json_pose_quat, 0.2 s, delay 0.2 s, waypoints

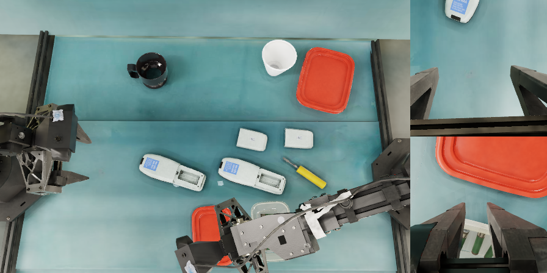R -131 -64 46, 0 -3 -100, 91 41 -2, 19. L 10 240 157, 2 -46 -89, -100 -4 0, 66. Camera -144 7 835, 29 1 -96, 2 -100 0
{"right": {"position": [-0.131, -0.064, 0.046], "rotation": [0.009, 0.543, 0.840, -0.015], "gripper": 0.019}, "left": {"position": [0.010, 0.240, 0.157], "rotation": [0.167, 0.701, -0.672, 0.171], "gripper": 0.066}}

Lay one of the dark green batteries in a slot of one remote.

{"right": {"position": [-0.125, -0.108, 0.056], "rotation": [-0.038, 0.624, 0.780, 0.039], "gripper": 0.021}, "left": {"rotation": [0.169, 0.701, -0.672, 0.168], "gripper": 0.067}}
